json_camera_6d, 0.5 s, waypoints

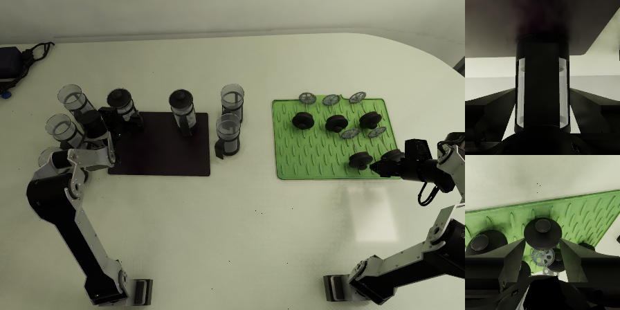R 419 35 829, -34 -1 94, -94 -7 -34, 47. L -345 -140 950, 9 -63 77, -100 -8 5, 69. Camera 867, -1 -42 -91
{"right": {"position": [0.419, 0.035, 0.829], "rotation": [-0.068, 0.998, -0.009, -0.939, -0.067, -0.338], "gripper": 0.047}, "left": {"position": [-0.345, -0.140, 0.950], "rotation": [-0.032, 0.768, 0.639, -0.995, -0.082, 0.049], "gripper": 0.069}}

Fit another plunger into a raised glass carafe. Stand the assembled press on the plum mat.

{"right": {"position": [0.419, 0.038, 0.832], "rotation": [-0.070, 0.997, -0.017, -0.937, -0.072, -0.341], "gripper": 0.048}, "left": {"position": [-0.346, -0.141, 0.950], "rotation": [-0.031, 0.773, 0.634, -0.996, -0.080, 0.049], "gripper": 0.082}}
